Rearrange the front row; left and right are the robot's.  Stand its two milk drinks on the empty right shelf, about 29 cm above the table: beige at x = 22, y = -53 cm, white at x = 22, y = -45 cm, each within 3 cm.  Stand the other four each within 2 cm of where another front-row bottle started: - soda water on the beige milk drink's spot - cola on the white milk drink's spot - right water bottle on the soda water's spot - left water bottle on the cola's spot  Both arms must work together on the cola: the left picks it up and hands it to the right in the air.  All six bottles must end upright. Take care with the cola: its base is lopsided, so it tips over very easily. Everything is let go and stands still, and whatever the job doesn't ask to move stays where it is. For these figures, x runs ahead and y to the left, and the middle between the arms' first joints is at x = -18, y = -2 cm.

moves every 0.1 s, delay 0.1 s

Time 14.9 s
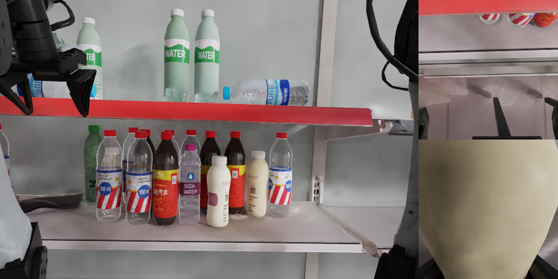C505 R632479409516511598599503483069 L431499365499589546600501500098

R499495498
R499495498
R498495498
R498495498
R498495498
R498495498
R498495498
R498495498
R498495498
R498495498
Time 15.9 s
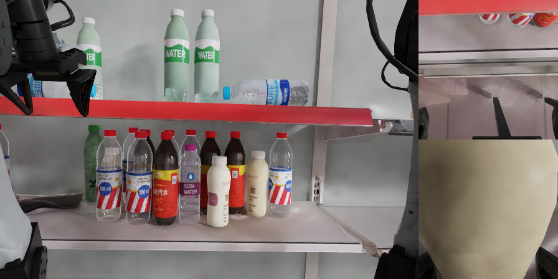C505 R632479409517511598598503483080 L431499365499589546600501500098

R498496498
R498497499
hold
hold
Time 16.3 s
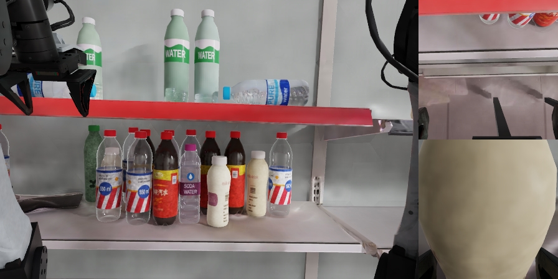C505 R632478409517510598598502483080 L431499365499589546600501500098

hold
R498502488499500500500
R498505477498501501500
R496504464497500502500
R495503456496499503500
R494504466497498503500
